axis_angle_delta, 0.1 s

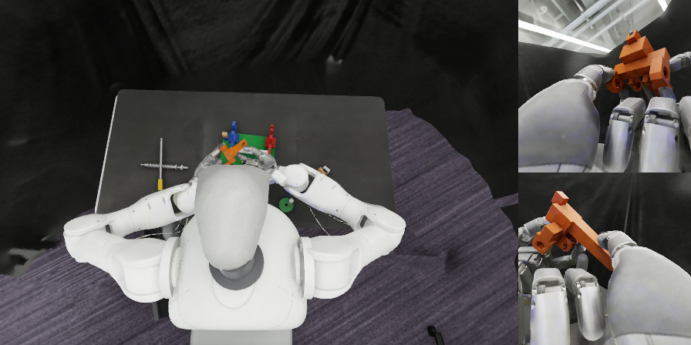R 379 -3 239, 33 68 65, 9 -71 70, 29, tips -39 -80 197, -36 -115 195, -17 -77 100, 3 -78 93, 23 -84 83. L 376 66 263, 30 -57 77, 62 -50 -61, 18, tips -42 81 195, -41 108 196, -20 75 101, 1 77 96, 18 80 85. Camera -9 -42 1240, 30 -2 -95, -2 -100 1

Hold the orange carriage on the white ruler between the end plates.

right position: 0.4 0.6 0.7; rotation: 0.54 -0.59 0.59 0.8; gripper: 2.9; thumb: 0.0 0.0 0.0
left position: 0.0 0.0 0.0; rotation: -0.20 0.79 -0.57 0.1; gripper: 0.0; thumb: 0.0 0.0 0.0; index: 0.0 0.0 0.0; ring: 0.0 0.0 0.0; little: 0.0 0.0 0.0
